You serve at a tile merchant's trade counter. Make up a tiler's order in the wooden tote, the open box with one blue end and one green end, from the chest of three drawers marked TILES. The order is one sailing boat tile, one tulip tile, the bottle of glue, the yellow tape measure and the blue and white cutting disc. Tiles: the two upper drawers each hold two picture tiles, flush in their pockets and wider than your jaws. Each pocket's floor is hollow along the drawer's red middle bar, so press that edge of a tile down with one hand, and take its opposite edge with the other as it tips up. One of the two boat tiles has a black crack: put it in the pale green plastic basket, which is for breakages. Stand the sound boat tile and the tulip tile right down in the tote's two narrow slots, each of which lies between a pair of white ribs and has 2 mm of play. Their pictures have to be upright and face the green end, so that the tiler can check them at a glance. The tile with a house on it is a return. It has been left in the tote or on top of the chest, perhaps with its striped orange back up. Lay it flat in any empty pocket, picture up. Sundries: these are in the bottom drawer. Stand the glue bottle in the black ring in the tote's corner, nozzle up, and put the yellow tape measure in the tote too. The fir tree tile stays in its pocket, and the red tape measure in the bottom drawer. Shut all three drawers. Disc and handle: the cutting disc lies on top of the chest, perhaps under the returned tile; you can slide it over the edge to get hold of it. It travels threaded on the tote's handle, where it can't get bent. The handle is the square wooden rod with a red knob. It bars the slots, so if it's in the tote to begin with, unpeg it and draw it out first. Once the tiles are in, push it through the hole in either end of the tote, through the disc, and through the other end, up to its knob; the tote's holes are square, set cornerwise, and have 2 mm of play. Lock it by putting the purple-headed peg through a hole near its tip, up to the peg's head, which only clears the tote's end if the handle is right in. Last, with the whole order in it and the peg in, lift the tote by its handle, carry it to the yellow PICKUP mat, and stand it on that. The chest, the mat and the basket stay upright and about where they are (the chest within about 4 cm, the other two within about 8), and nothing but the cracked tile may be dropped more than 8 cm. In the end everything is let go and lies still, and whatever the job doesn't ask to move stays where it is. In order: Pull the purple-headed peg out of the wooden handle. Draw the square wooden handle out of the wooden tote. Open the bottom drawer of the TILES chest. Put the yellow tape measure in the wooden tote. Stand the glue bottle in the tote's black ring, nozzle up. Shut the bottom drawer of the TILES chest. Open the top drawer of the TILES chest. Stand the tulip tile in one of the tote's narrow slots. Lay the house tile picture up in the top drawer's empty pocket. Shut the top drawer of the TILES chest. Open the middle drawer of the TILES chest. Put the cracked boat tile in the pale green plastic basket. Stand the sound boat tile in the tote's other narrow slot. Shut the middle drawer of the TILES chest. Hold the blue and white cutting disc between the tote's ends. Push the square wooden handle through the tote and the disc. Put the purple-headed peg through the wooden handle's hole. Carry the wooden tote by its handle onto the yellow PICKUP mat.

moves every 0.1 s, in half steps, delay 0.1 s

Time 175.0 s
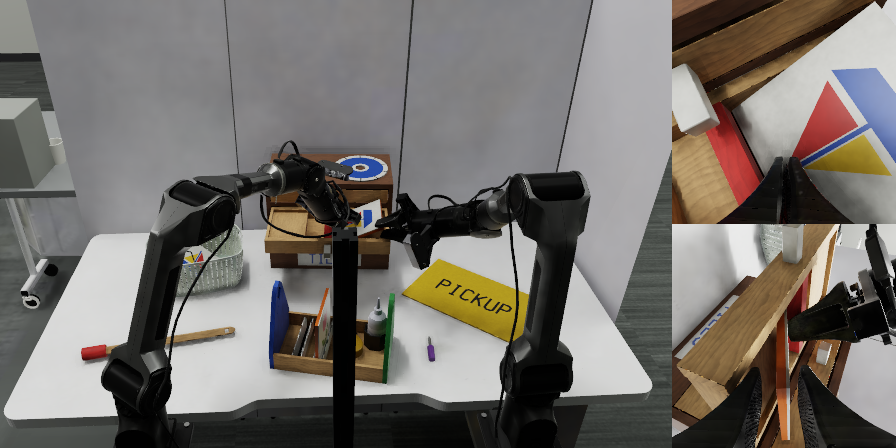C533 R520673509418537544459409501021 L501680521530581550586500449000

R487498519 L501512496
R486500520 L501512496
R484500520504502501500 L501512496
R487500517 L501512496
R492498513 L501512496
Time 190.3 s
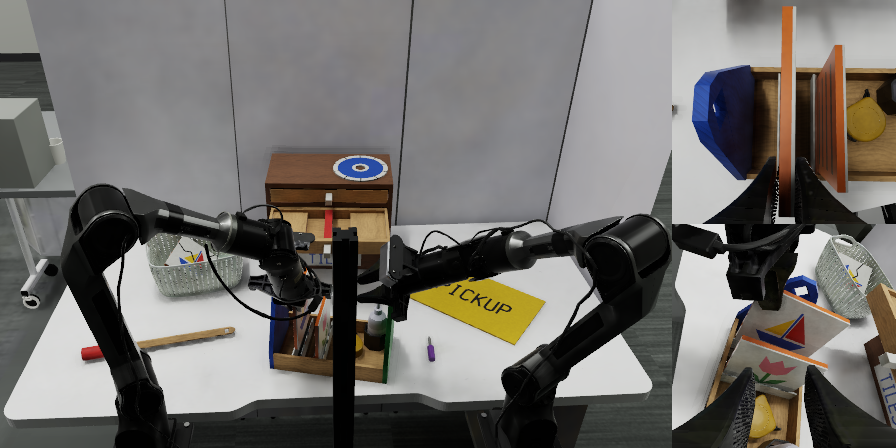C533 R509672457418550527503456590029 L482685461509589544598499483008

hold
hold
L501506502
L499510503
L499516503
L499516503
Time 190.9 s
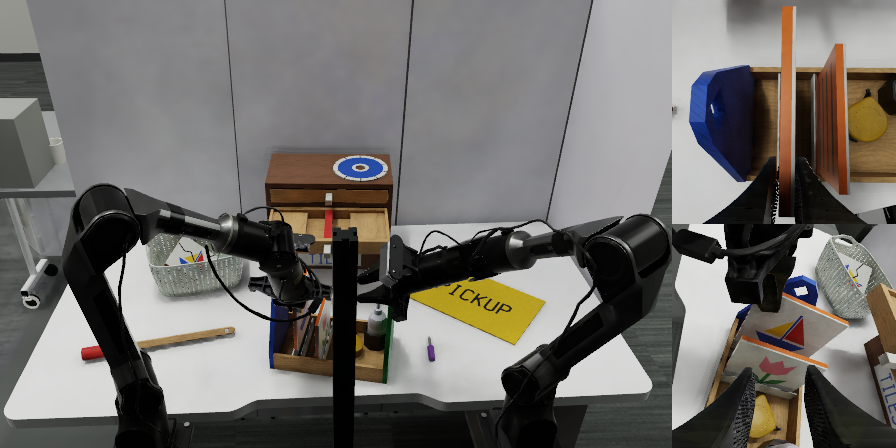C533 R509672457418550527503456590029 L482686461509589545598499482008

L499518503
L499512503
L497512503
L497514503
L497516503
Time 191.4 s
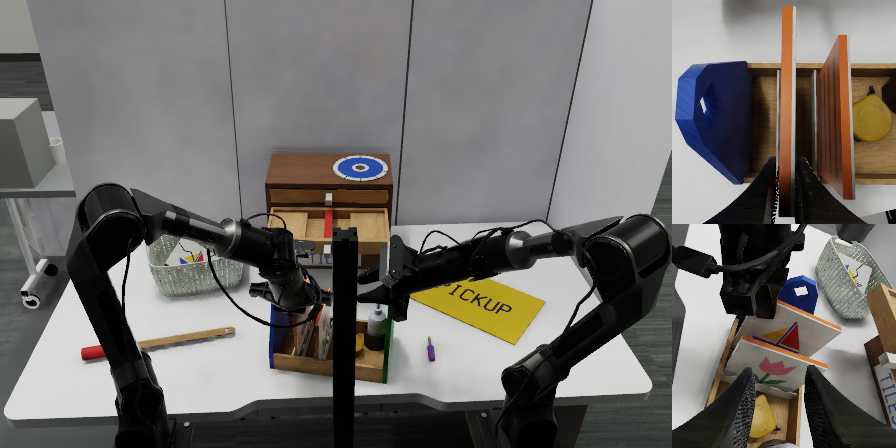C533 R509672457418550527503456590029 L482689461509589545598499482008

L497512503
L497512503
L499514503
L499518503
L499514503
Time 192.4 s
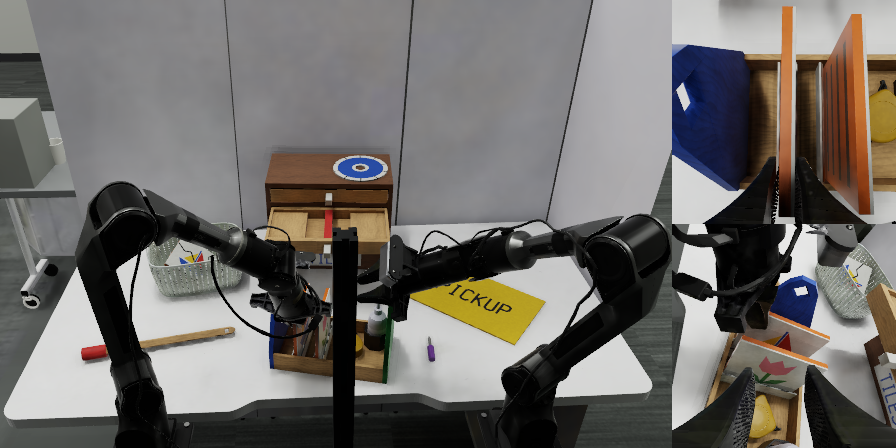C533 R509672457418550527503456590029 L482695461509589545598500482008

L499514503
L501516502
L499512503
L498510501
L500500500
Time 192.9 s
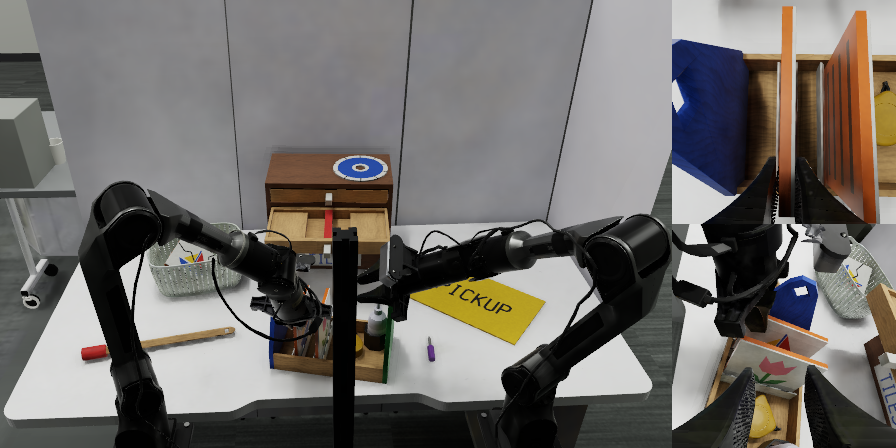C533 R509672457418550527503456590029 L482697462509589546598499483008

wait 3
R508496531508504499500 L500500500500500500515
R516494560518508498500 L500500500500500500515
R521488580527510497500 L500500500500500500511
R519478587531510498500
R519474588531508498500
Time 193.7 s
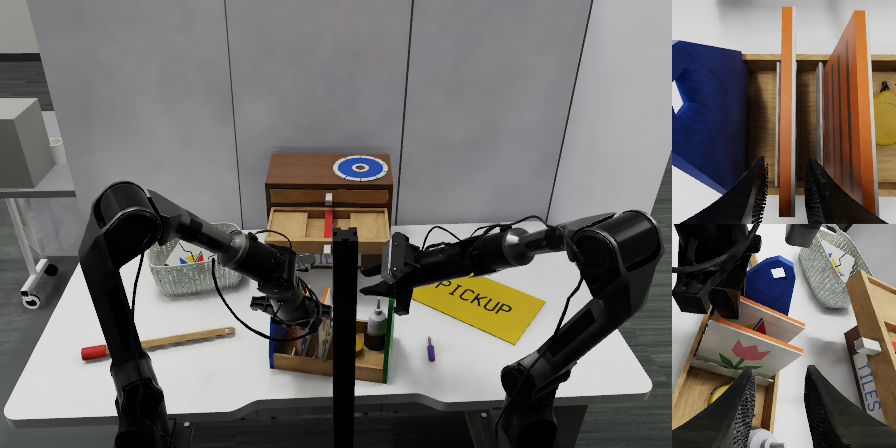C533 R511673466421550535506448586029 L482697462509589546598499482021

R519474588531508498500
R521474588531508498500 L497484492
R521472588533508497500 L496468482
R521470588533508497500 L494454477
R521468588533508497500 L491446473
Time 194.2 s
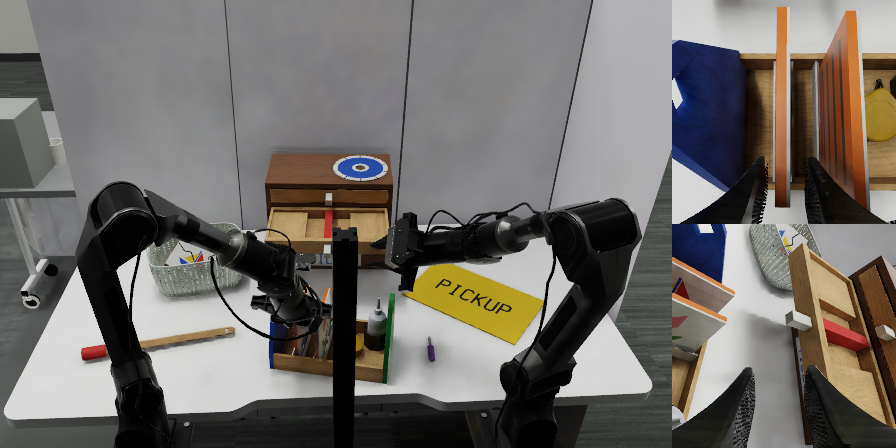C533 R516670484425544550508432573029 L482695460510589545598499481021

R522468590533508497500 L489444474
R521468588533508497500 L489446474
R524468589533510497500 L500450506508494499500
R526468588533510497500 L510456541515490499500
R527470586532510495500 L515458563518488498500
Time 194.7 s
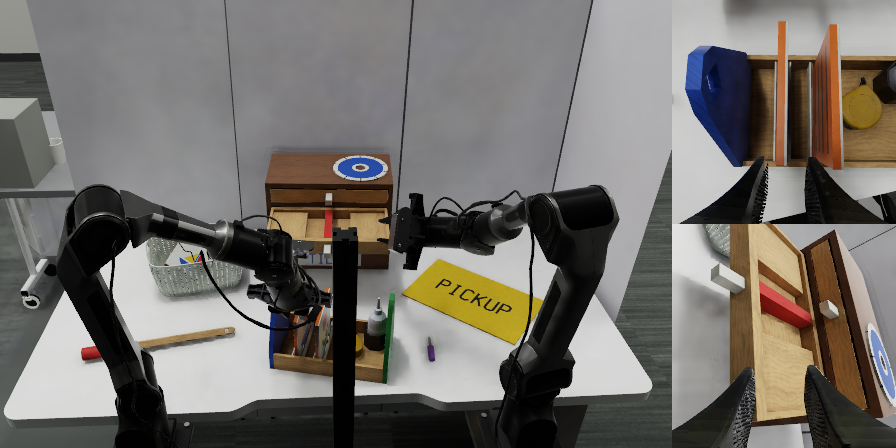C533 R521668501431536563509418557029 L483685458510588547598498483021

R530470587532510495500 L513464576523488499518
R531472586534510495500 L509466583523486501518
R532472582532510495500 L509468582523488501510
R531472580532510495500 L514472584521488499500
R529470581534510495500 L516476585521488499500
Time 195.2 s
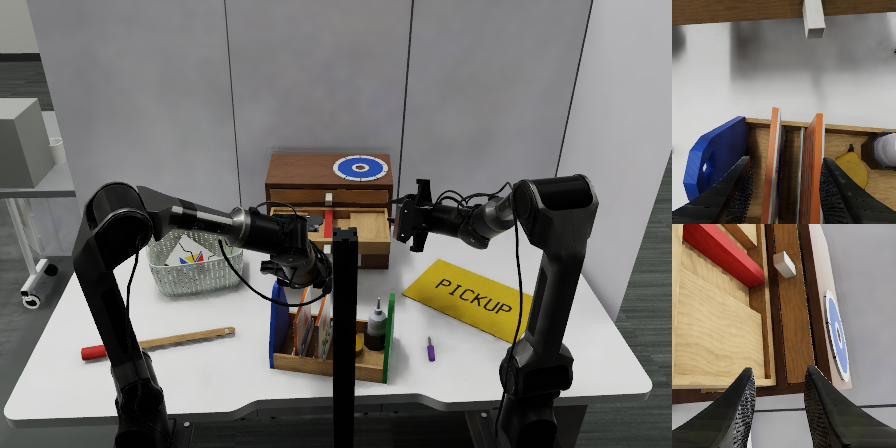C533 R528666518438527574507409540029 L487679472508580559599498489039

R529472579534510495500 L521480586521488499500
R529470579534512495500 L526488584519490500500
R527470580534512495500 L533498584517492501500
R522472564528510497500 L529500568515494501500
R520472565531510498500 L522508560511496501500
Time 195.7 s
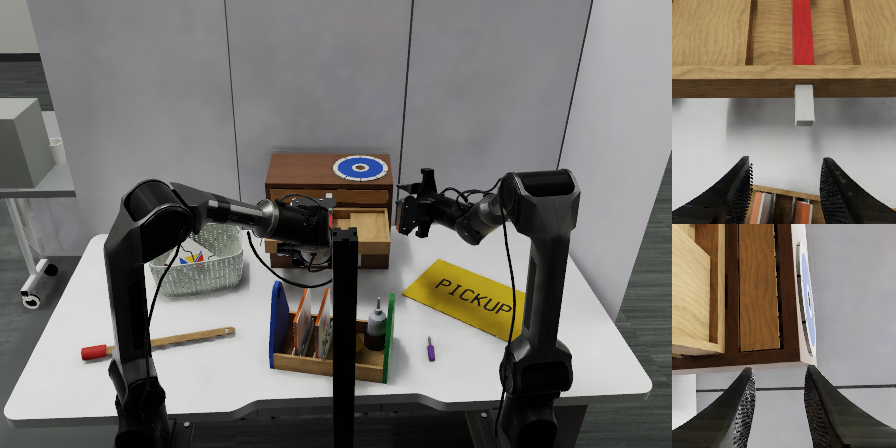C533 R533665534445516582504402522029 L492678489503573568600500497039

R522472571533512497500 L517516557508496499500
R516472579532512495500 L512522561506498500500
R512472578530512496500 L505522564
R500472570523508499500 L502512575
R490472563517506501500 L501504584
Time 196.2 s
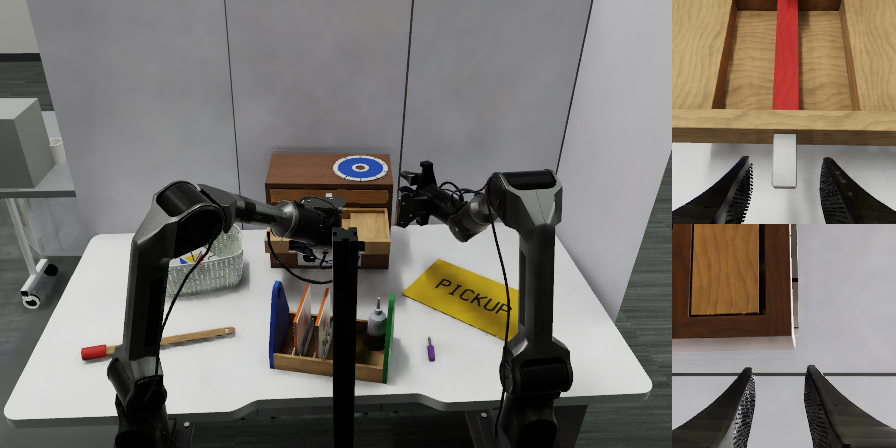C533 R536665548452505588500400505029 L495683501501571570600500499039

R488474544511502502500 L500496570
R489478525507500502500 L500494574
R495482510 L500494580
R499484504 L500492580504502499500
R499482503 L499492585
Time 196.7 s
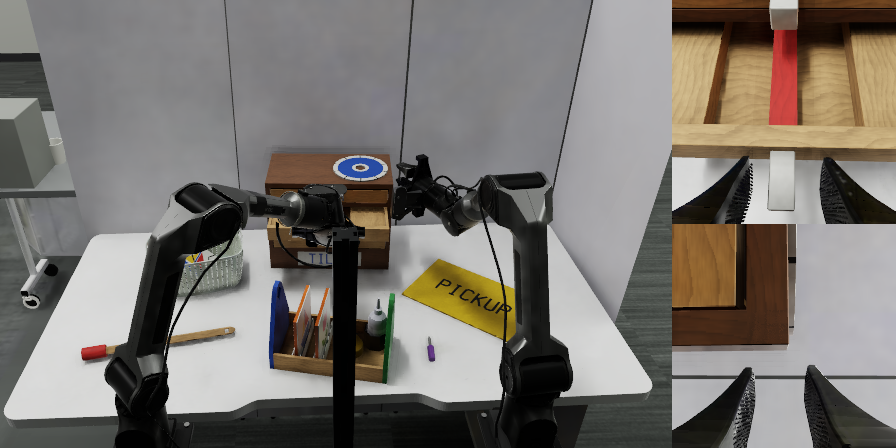C533 R534664555454501589500400501029 L496684516501571571600500499039

R499482503 L500492587
R499482503 L499492578
R498486501 L498492570
R498490501 L499490566
R499492498 L498490558
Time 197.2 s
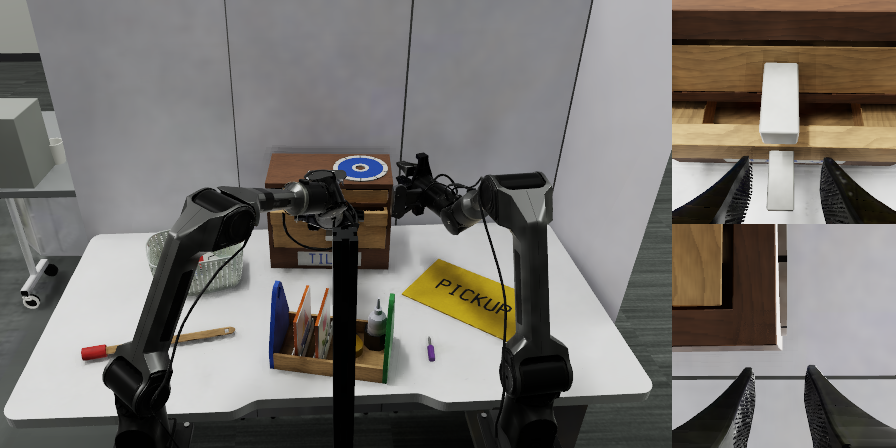C533 R534663556454500589500400500029 L496684531501571571600499498040

R499492498 L498492549
R499494498 L498492530
R499494498 L498492520
R499494498 L498482494506502498500
R499496498 L498472469508502497500
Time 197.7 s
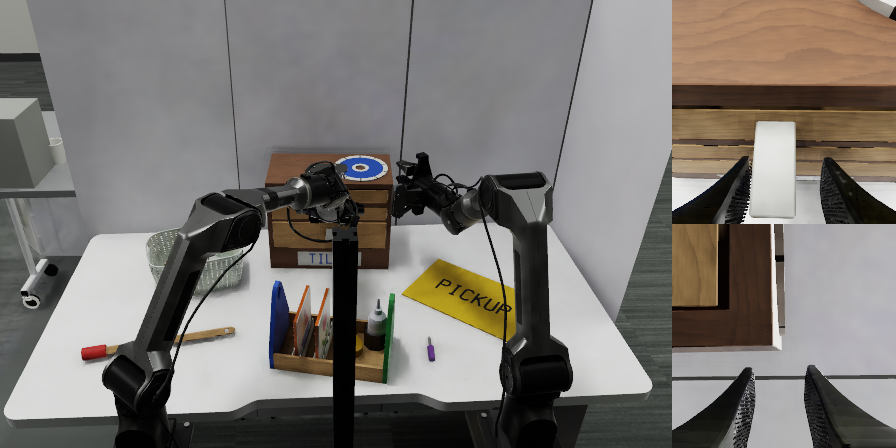C533 R534663556454500589501400500029 L496684536501572569600501498040

R499496498 L504470450503506497500
R499496498 L512466443499510496500
L533478449494520494500
L545494453487528492500
L555502458484536491500
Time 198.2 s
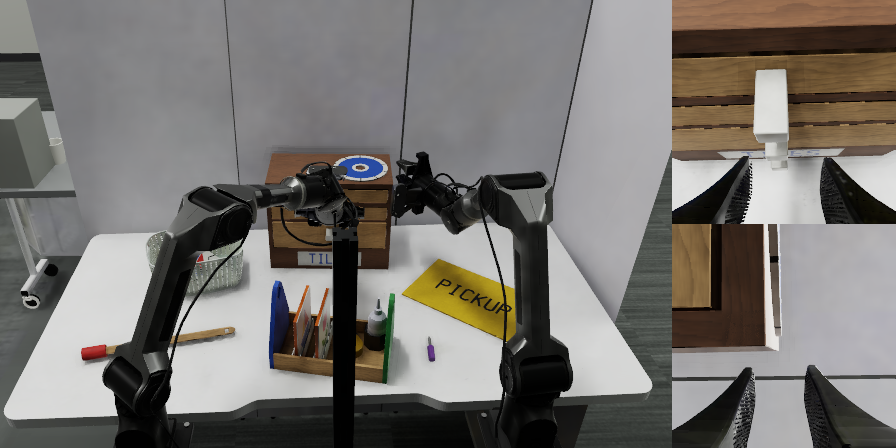C533 R534662556454499589501400500029 L497682528506574567600499492040

L561502462484540491500
L560488471487544492500
L557474481491544492500
L551456489497546492540
L541452490500546494540
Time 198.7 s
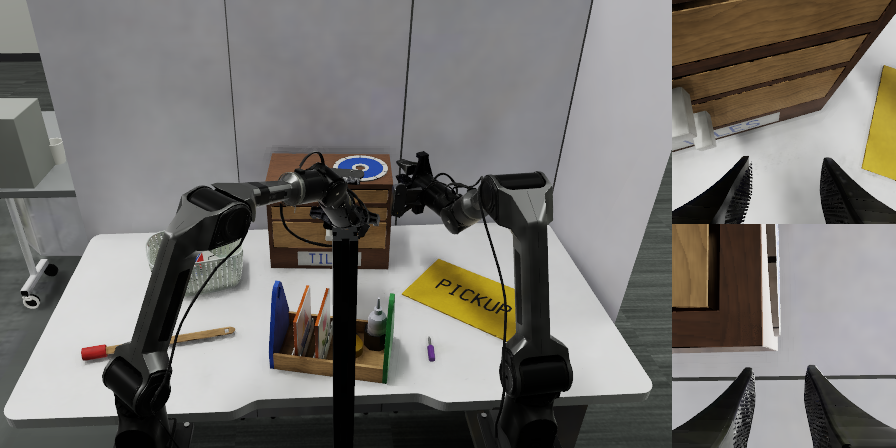C533 R534662556454499589501400499029 L510682521528580554593492464047

L531442492504544492532
L525432494508542491513
L516422499511536490500
L509410501515534489500
L499404504521530487500
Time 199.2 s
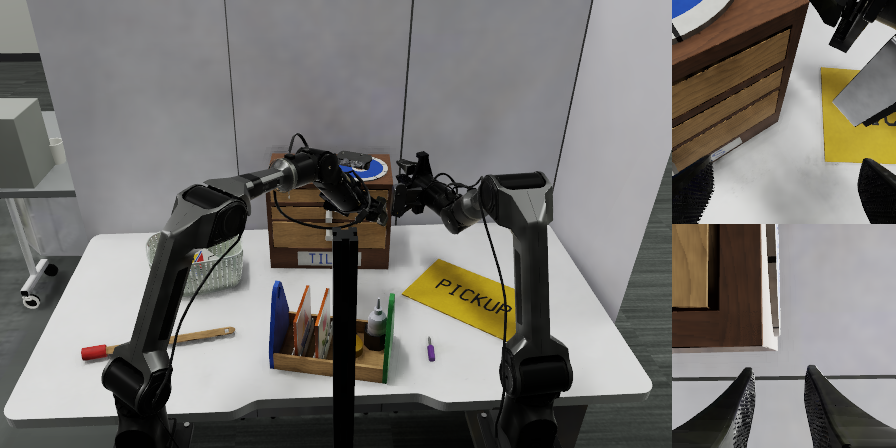C533 R534662556454499589501400499029 L516672521547576545578488439086

L492402509522526484500
L482406521525522485500
L475410532526520485500
L465426546527516487500
L457440555525514487500
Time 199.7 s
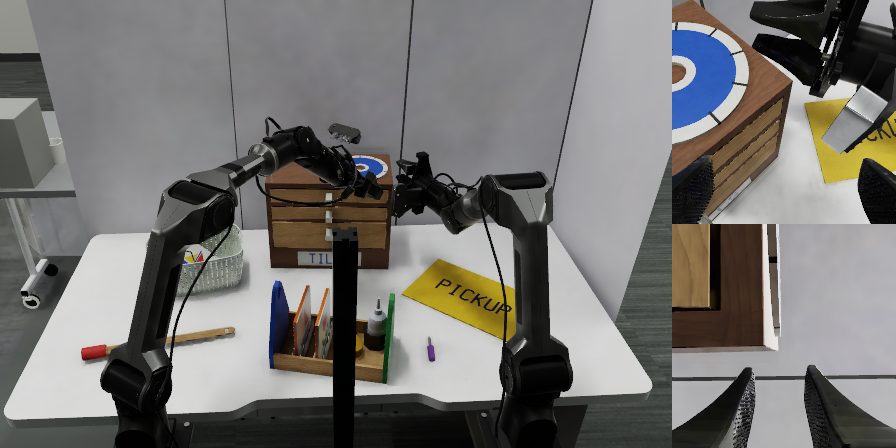C533 R534662556454499589501400500029 L513657526561565546565491425086

L454464562522512490500
L453490567519510494500
L470504542509508497500
L474512534506506498500
L479510530506506498500
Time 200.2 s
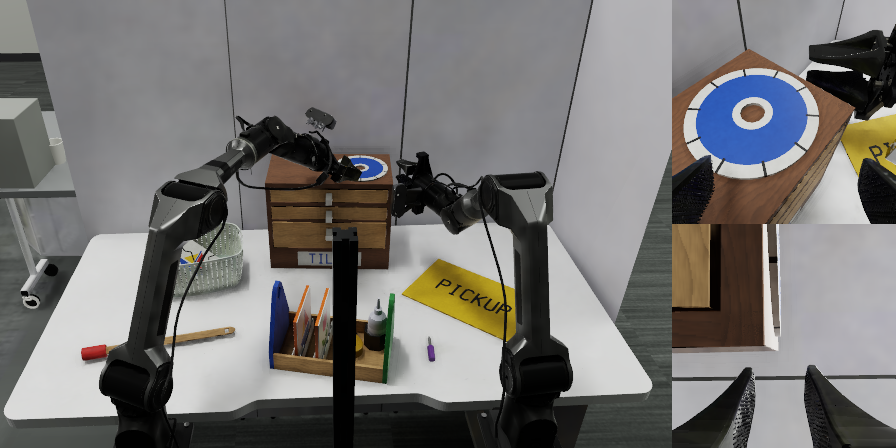C533 R534662556454499589501400500029 L503654539567555550560499420086

L481508530506506498500
L483512525504504499500
L487514519
L492512515501502497500
L499508509
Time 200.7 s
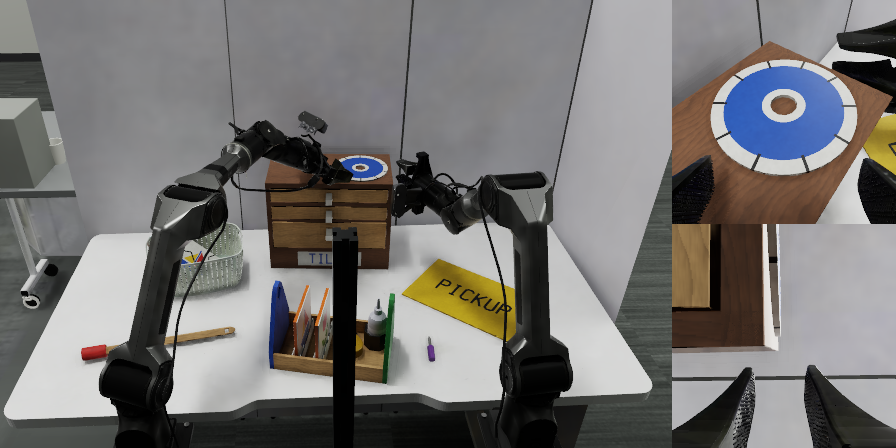C533 R534662556454499589501400500029 L499658545568554550559501419086

L501504504
L503502503
L503504503
L504506505
L504508505
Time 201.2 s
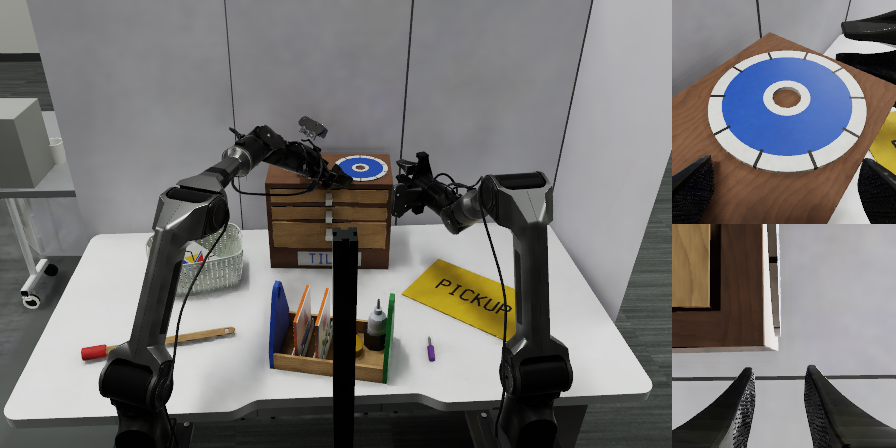C533 R534662556454499589501400500029 L500661546569554549558501418086

L503504503
hold
hold
hold
hold
L508502506
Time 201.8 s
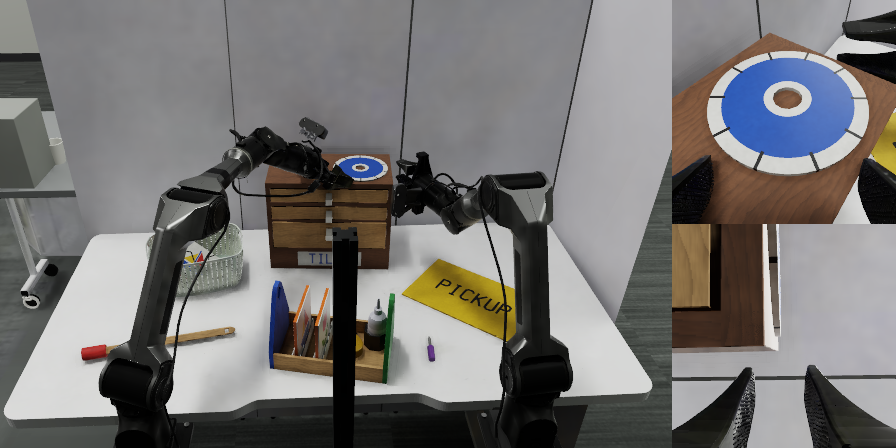C533 R534662556454499589501400500029 L500662547569553549558501418086

L513502508
L522502507
L527502506
L537502502
L544502498
